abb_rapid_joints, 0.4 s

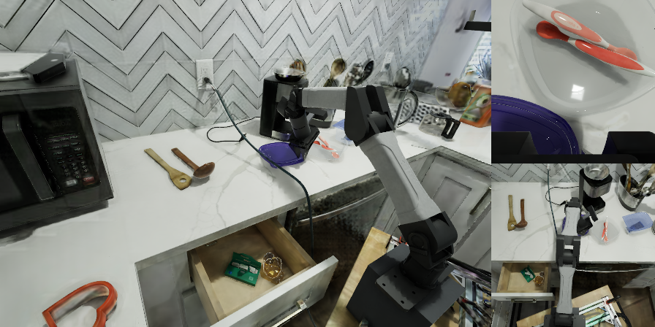R joints -5 145 130 -68 31 68, 495 -92 18, 6 -52 -85, -97 -24 8, 24. Camera -73 503 474, 72 -44 -53, -49 -87 5
MoveAbsJ [-4.5,144.9,130.1,-68.3,31.1,68.2], vmax, fine, tool0;
g_MoveTo 23.9;

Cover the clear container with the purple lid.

MoveAbsJ [-4.6,144.6,129.6,-68.0,31.1,68.1], vmax, fine, tool0;
g_MoveTo 0.0;
